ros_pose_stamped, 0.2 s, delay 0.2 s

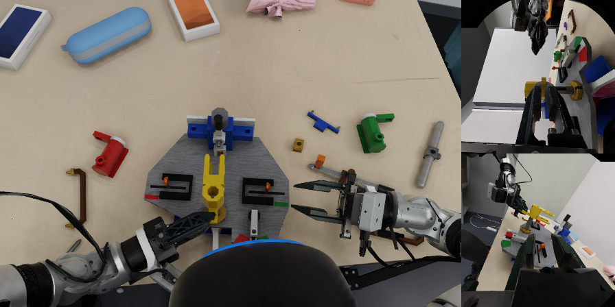R 234 -106 152, 29 96 -2, 85 -25 46, 26. L 221 35 138, 36 -93 -1, -1 0 -100, 7. Camera 37 23 696, 46 -5 -89, -11 -99 0
right_pose: {position: {x: 0.2344, y: -0.1061, z: 0.1515}, orientation: {x: -0.455, y: -0.549, z: -0.645, w: 0.275}}
right_gripper: {position: 0.0263}
left_pose: {position: {x: 0.2212, y: 0.0348, z: 0.1384}, orientation: {x: -0.133, y: 0.697, z: -0.694, w: 0.126}}
left_gripper: {position: 0.0068}

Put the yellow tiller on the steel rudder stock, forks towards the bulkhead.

right_pose: {position: {x: 0.2345, y: -0.1061, z: 0.1517}, orientation: {x: -0.454, y: -0.549, z: -0.646, w: 0.274}}
right_gripper: {position: 0.0267}
left_pose: {position: {x: 0.2205, y: 0.0351, z: 0.1265}, orientation: {x: -0.129, y: 0.699, z: -0.692, w: 0.127}}
left_gripper: {position: 0.0000}
